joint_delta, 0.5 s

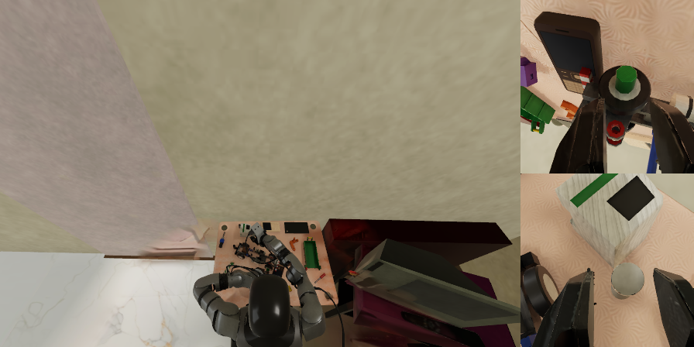R joints -74 -3 45 54 43 36 8, 405 71 63, 50 52 -70, 70 -71 -2, 36. L joints -48 52 -67 -32 70 -18 -56, 219 7 58, 40 -40 -83, 32 90 -29, 26. Camera -55 50 1145, 64 0 -77, 2 -100 2

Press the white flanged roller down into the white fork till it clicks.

R488515507544489479511499 L500500500500500500500501
